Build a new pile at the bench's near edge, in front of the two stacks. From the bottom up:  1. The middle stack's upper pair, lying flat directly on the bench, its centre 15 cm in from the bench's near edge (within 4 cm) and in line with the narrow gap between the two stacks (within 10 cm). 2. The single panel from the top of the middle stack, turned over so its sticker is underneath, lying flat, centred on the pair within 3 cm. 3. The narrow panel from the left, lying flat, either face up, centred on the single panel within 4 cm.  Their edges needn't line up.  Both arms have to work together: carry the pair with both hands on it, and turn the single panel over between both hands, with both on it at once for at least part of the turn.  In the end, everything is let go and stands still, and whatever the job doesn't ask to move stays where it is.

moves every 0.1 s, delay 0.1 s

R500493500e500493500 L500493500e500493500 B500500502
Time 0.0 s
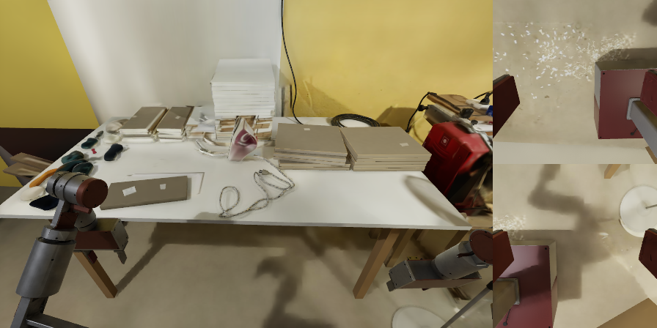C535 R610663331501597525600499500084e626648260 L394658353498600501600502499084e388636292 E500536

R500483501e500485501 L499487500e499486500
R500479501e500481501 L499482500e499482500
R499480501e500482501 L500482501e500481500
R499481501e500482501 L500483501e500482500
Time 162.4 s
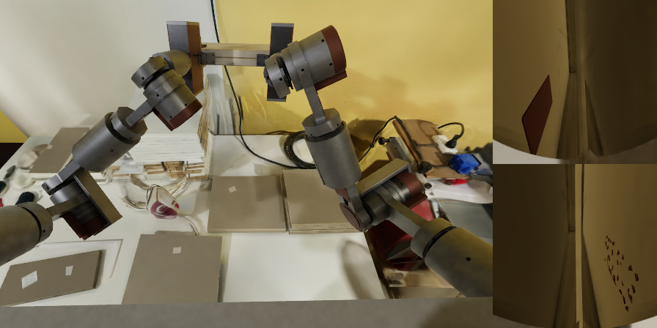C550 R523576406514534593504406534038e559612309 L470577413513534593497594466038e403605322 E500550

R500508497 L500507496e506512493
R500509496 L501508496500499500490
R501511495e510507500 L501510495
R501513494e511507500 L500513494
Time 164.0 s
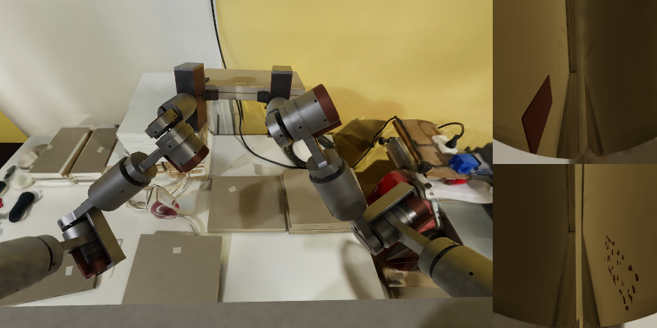C550 R523596398513534593504406534038e568626302 L470596404512534593497594467038e404624309 E500550

R501513494e511505499 L501513494
R501513494 L501513494
R501511495 L500511494500499500490
R501511496 L500510494e506512487
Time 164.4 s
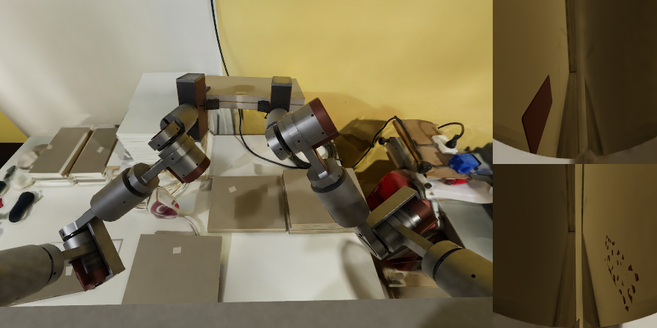C550 R524601395513534593504406534038e571629301 L470602401512534593497594466038e405629305 E500550

R501512495 L500511494e506513486
R501513494499499500490e510505498 L501513494
R501513494e511504500 L501513494
R501513495 L501512494
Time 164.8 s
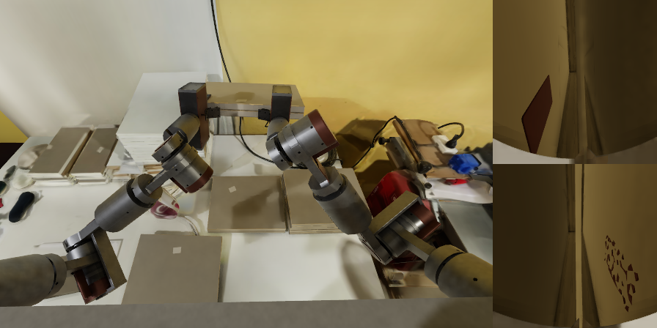C550 R524606393513534593503406534038e574631299 L471607399511534593497594466038e406634301 E500550

R500511495 L500510495e504510487
R501511495 L500510495e506511486
R501512495 L501512494
R501513495e510503499 L501513494
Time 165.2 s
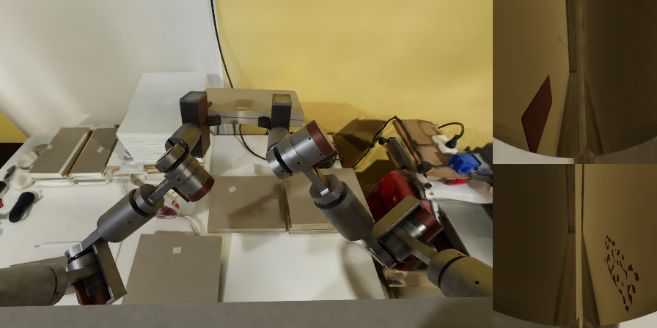C550 R524611391512534593503406534038e576634297 L471611396511534593497594466038e406638296 E500550

R501513495e512502501 L500512494
R501513495 L500513494500499500490
R501511495 L501511495e506509486
R501511495 L501511495e506510485
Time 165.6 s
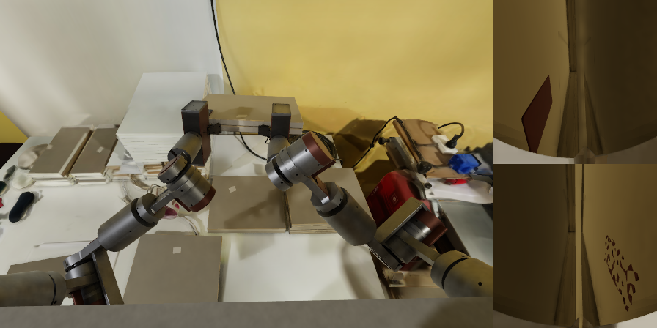C550 R524617389512534593503406534038e579635296 L471617394511534594498594466038e406641292 E500550

R501512495 L501512494
R501514495e510504497 L500513494
R501514495e511503498 L500512494
R501513495500499500490 L500513494
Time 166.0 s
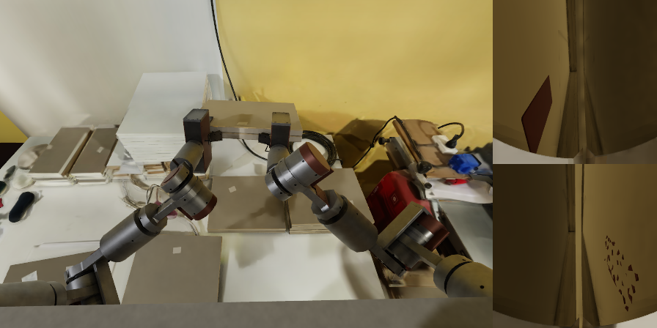C550 R524622386512534593503406534038e582638294 L471622392510534594497594467038e406644286 E500550

R501511495 L501511495e505508485
R501511495 L501511495e507508484
R501512495 L501512494
R501513495 L500512494500499500490
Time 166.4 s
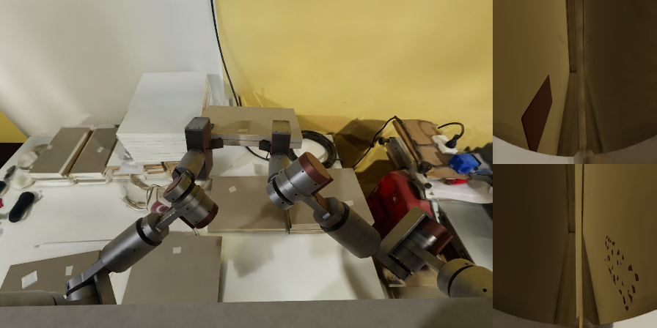C550 R524627384511534593503406534038e584640292 L471627390510534594497594467038e407647281 E500550

R501513495 L500512494
R501513495 L501513494
R501511496 L501511495
R501511496e507502498 L500511496e504506486
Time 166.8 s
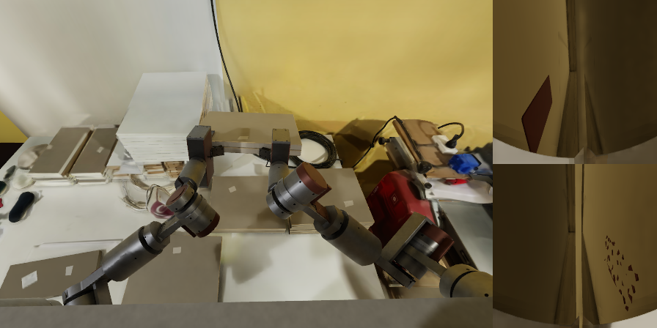C550 R524632382511534593503406534038e586642289 L471632387509534594498594466038e406649277 E500550

R501512495e508502498 L500512495e505506484
R501513495500499500490 L501513494
R501513496 L501512494
R502514496 L501513494500499500490
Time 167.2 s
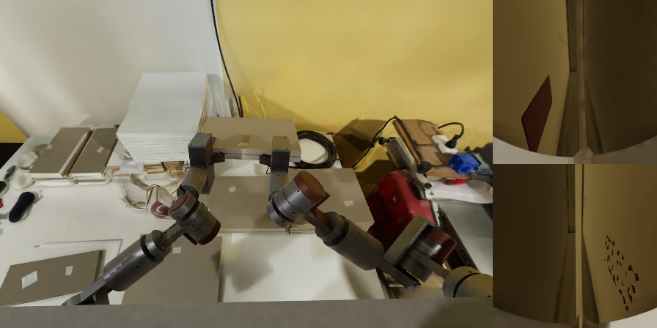C550 R524637381510534593503406534038e588643288 L471637385509533594498594467038e407652271 E500550

R501512496 L500511495
R501511496 L500510495
R501512495 L500511495
R502513495 L501513495e503504485
